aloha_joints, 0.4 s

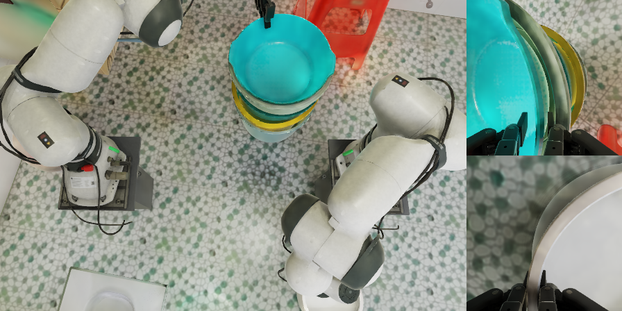R joints 137 83 14 -104 -104 159 -57, -350 -324 85, 9 6 -99, -85 -51 -11, 12. L joints -48 59 14 -62 -36 103 -137, 477 -112 486, -42 -16 -89, 83 32 -45, 28. Camera -274 -15 1457, 27 1 -96, 1 -100 0
[-0.843, 1.035, 0.240, -1.085, -0.632, 1.798, -2.397, 0.32, 2.383, 1.456, 0.252, -1.816, -1.823, 2.770, -1.001, 0.14]

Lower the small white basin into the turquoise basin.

[-0.809, 1.019, 0.254, -1.002, -0.610, 1.701, -2.415, 0.32, 2.386, 1.443, 0.257, -1.829, -1.809, 2.757, -1.006, 0.00]
